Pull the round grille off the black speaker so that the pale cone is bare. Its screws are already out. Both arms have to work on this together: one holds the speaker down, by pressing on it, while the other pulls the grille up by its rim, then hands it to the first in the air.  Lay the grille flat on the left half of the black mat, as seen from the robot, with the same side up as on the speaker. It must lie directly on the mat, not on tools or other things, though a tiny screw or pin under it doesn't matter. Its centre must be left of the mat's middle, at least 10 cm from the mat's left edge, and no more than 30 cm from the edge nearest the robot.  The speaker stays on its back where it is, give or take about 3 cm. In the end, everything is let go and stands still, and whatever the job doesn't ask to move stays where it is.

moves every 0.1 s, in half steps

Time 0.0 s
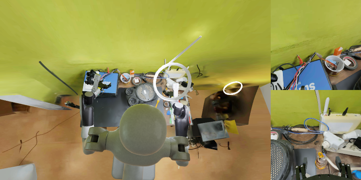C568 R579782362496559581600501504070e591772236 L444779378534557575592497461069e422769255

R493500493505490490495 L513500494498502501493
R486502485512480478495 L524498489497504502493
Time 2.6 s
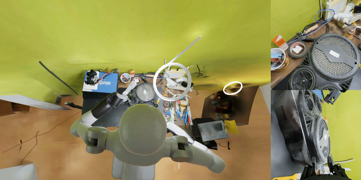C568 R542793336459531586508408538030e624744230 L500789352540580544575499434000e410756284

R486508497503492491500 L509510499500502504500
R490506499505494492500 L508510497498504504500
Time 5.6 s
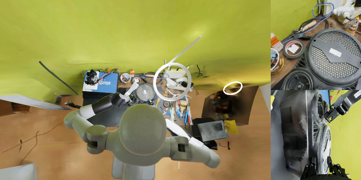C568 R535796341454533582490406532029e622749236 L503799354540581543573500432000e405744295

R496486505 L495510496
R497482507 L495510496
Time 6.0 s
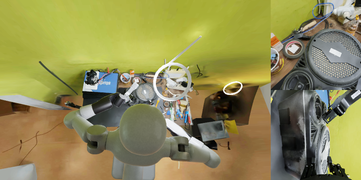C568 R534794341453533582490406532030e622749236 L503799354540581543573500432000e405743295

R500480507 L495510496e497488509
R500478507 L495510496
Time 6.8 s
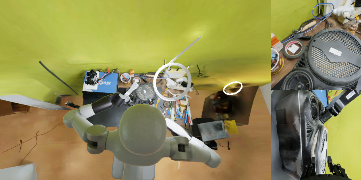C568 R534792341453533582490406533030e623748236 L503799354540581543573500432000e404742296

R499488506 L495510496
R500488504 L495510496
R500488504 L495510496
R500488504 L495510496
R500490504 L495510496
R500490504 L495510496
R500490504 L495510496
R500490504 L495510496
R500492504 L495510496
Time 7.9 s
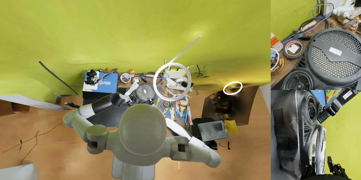C568 R534790342453532582491406532031e623748236 L503799354540581543573500432000e404742296

L495510496
L495510496
R499500506507500503500 L495510496
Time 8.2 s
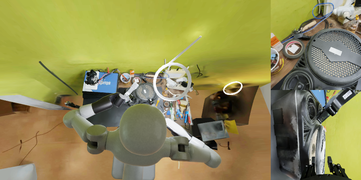C568 R534790342453531583491405530031e623749236 L503799354540581543573500432000e404742296

R498500508512500504500 L495510496
R497510507514500503500 L495510496
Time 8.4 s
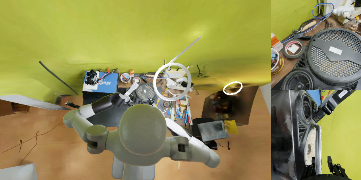C568 R534788344453524585493403524031e622750236 L503799354540581543573500432000e404742296

R495516503512500504500 L495510496
R493518500510500505500 L495510496
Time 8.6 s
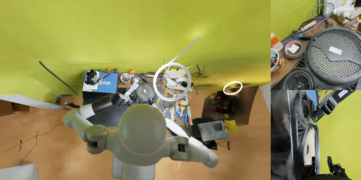C568 R534788345453518586495402518031e620751236 L503799354540581543573500432000e404742296

R494518499510500505500 L495510496
R495518496504500502469 L495510496
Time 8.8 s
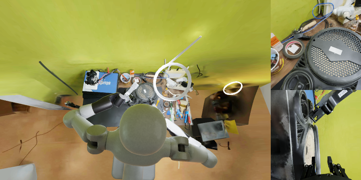C568 R534789346453514587496401514025e619753236 L503799354540581543573500432000e404742296

R496516493497500499470 L495510496
R496512493497498499481 L495510496
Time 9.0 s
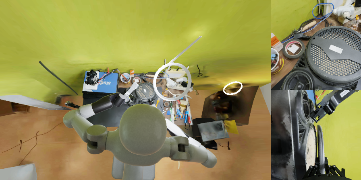C568 R534790346453514587496401514011e619753236 L503799354540581543573500432000e404742296

R496510493497498499490 L495510496
R497510495497500499490 L495510496
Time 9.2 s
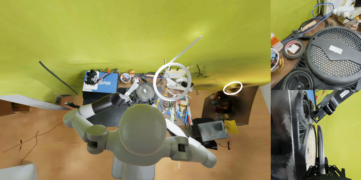C568 R534790346453514587496401514011e618753236 L503799354540581543573500432000e404742296

R498510494497500499490 L495510496
R497502495 L495510496
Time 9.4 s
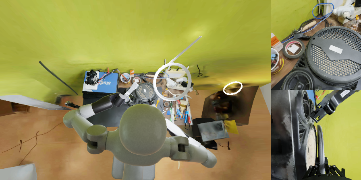C568 R533790346453514587496401514011e618753236 L503799354540581543573500432000e404742296

R497496495 L495510496
R498482494 L495510496
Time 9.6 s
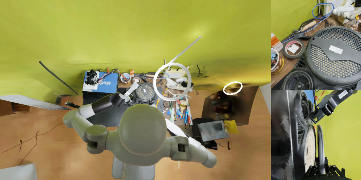C568 R533788346453514587496401514011e619753236 L503799354540581543573500432000e404742296

R501472494 L495510496
R500456496 L495510496
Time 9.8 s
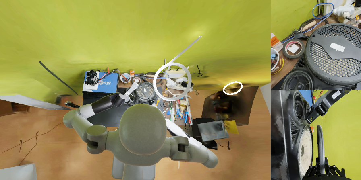C568 R533784345453514587496401514011e620751236 L503799354540581543573500432000e404742296

R500448496 L495510496
R500466496 L495510496
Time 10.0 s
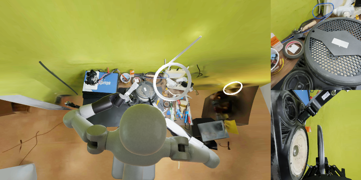C568 R533779345453514587496401514011e622750236 L503799354540581543573500432000e404742296

R500494496 L495510496
R501508497 L495510496
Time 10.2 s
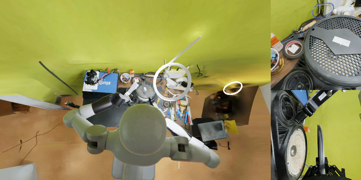C568 R533778345452514587496401514011e622749236 L503799354540581543573500432000e404742296

R501508497 L495510496
R501508497 L495510496
R501508497 L495510496
R501508497 L495510496
R501506497 L495510496
R501506497 L495510496
R501504497 L495510496
R499504498 L495510496
L495510496
L495510496
L495510496
L495510496
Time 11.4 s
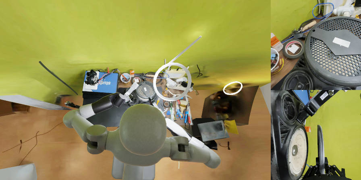C568 R533779345453515587496401515011e622749236 L503799354540581543573500432000e404742296

L495510496
L495510496
L495510496
R499498498 L495502496511510502500
R499496498 L493494497524518504500
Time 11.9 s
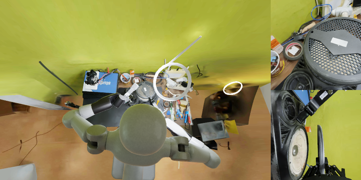C568 R533779345453515587496401515011e622749236 L503798354542578546570505429000e403741295

R500492500500498500490 L490484495528522503500
R500490500 L494474494530522502500
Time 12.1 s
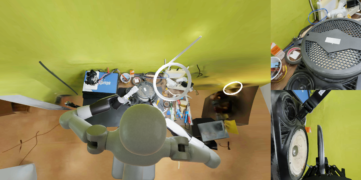C568 R533779345452516586496401515011e622749236 L502796354545574551564513425000e400738293

R501486502500498500490 L491472497533522503500
R499486503501496502490 L491472494532522501500
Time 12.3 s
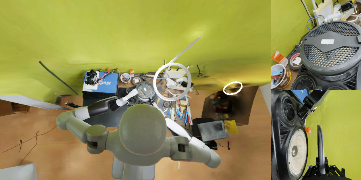C568 R533778345451516586496401516011e623748236 L501793354549567556558523422000e397735291

R499486503 L487474494530522502514
R499486503 L487474494530522502507
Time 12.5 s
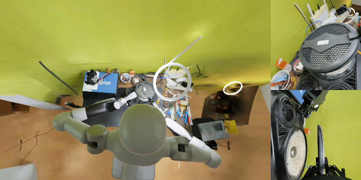C568 R532777345450515585496401516011e623748236 L500790354553561559552532421005e393732289

R499488503 L485476495530522502508
R498486504502498499490 L482476495530522502500
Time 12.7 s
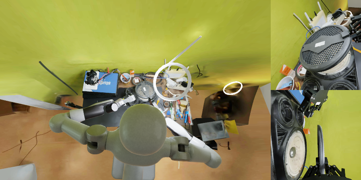C568 R532776345450515585496401516011e623748237 L499788353558554561545542421008e391728287

R498488504 L481476493532520501510
R495486503501496502490 L481478493532520501508
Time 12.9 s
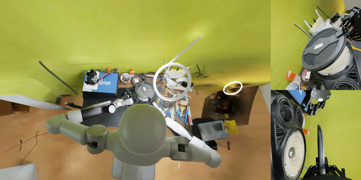C568 R532775345449515585496401515011e623748237 L497784353562546563539552424014e388725284

R494488502 L480484491530522502512
R495488503 L476484496529522505508
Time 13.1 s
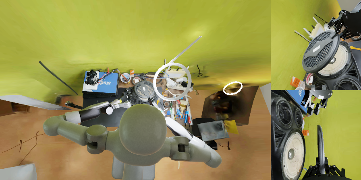C568 R531775345448515584496401516011e623748237 L496782352568539562532560427021e387722282

R495490503 L476484496529520505512
R493490504500498500490 L476482496531520504508
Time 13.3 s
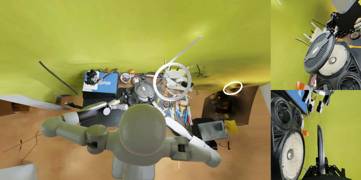C568 R531774345448516584496401516011e623748238 L494780352572533561526569432028e385720280

R491492504 L483482499532520501512
R489492502501496502490 L487482501530520502508
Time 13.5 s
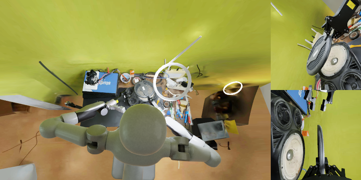C568 R530774346447516584496401516011e623748238 L493777351577526559521576439034e385719279

R488492500 L504488507530520502506
R491496501 L518492512533520503500
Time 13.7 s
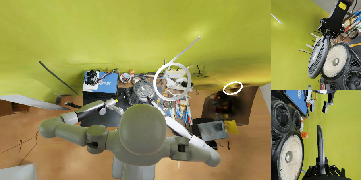C568 R529773346446515583496401515011e623749238 L493776352581520556516583447038e385720279

R492498503500498500490 L529496512532522501500
R492498503 L531496511532522501500e518538517
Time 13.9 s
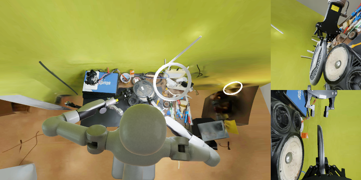C568 R528773346446515583496401516011e622749239 L496776353585514551511589456038e387723282

R492498503501498502490 L529498512532520501500e519540519
R494498502 L527502509528518499500
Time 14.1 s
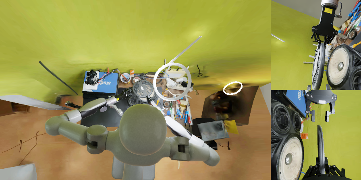C568 R527773346445515582496401515011e622750239 L498775354588509546508594466038e388726283

R497498502 L519502507517512501500
L517498508514510500500
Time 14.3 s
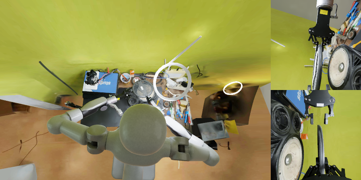C568 R527773346445515582496401515011e622750239 L500776354590507542507595471038e390728285

L518496505517512501500
L516498506516512499500
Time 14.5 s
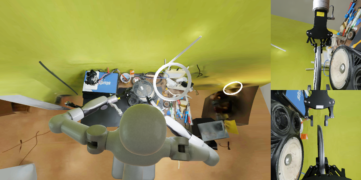C568 R527773346445515582496401515011e622750239 L502776355592505539505597476038e391730286

L516496506516510499500
L516498506513508501500
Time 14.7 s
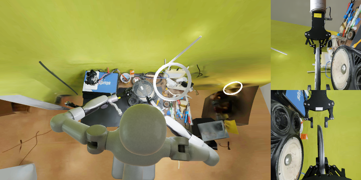C568 R527773346445515582496401515011e622750239 L503776355593503536504598481038e392731288

L516498506510506501500
L512496507506504498500
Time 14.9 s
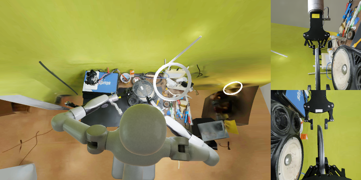C568 R527773346445515582496401515011e622750239 L504776356594502534504599484038e393732289

L507496503
L504498502
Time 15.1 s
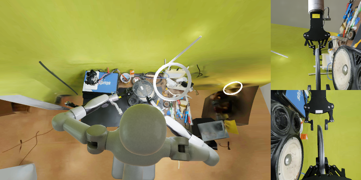C568 R527773346445515582496401515011e622750239 L504776356594502534504599484038e394732289

hold
L504498500
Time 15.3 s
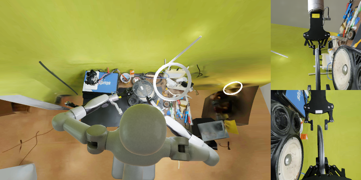C568 R527773346445515582496401515011e622750239 L504776356594502534504599484038e394732289

L504496500
L504496500
L504498500
L504498500
L503498501
L502498499
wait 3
L507498500500500500487
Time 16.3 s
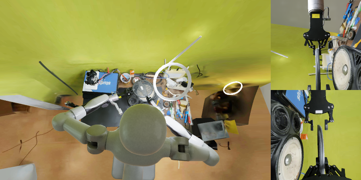C568 R527773346445515582496401515011e622750239 L504776356594502534504599484036e394732289

L511498502500500500487
L509498503500500500466
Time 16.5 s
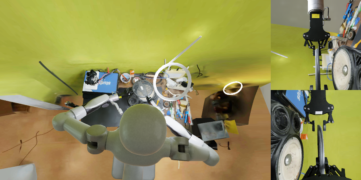C568 R527773346445515582496401515011e622750239 L505776356594502534504599484021e394732290

L504498502502500499473
L501498502502500499485
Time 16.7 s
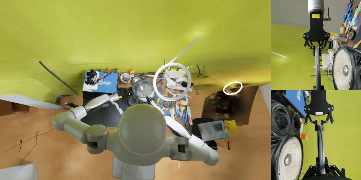C568 R527773346445514582496401515011e622750239 L505776356594501534504599485011e394733290

L501498502500500500490
L501500502500500500490
